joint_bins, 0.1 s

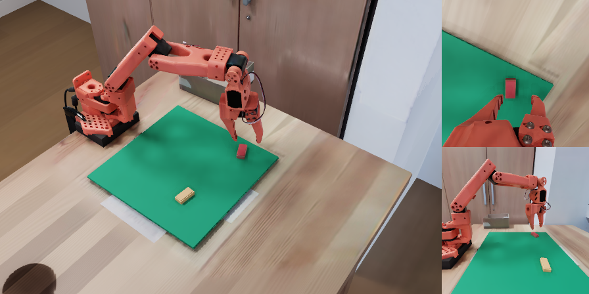R joints -21 41 -38 83 10, 258 98 52, 5 0 -100, 88 47 5, 33. Camera 620 -437 671, -44 56 -71, 79 61 -1

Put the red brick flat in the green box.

128 130 126 127 128 71
